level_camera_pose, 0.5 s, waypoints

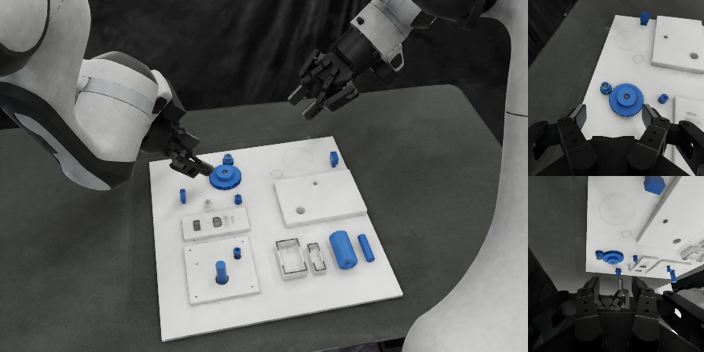R 73 576 724, -70 64 -32, 42 0 -91, 41. L -120 650 664, 57 77 29, 42 3 -91, 70. Camera 720, 0 73 69, 100 0 0
R518644431430564468542500409041 L470663416557577529542503409070

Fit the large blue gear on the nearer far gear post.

L468657410557578526542500409071
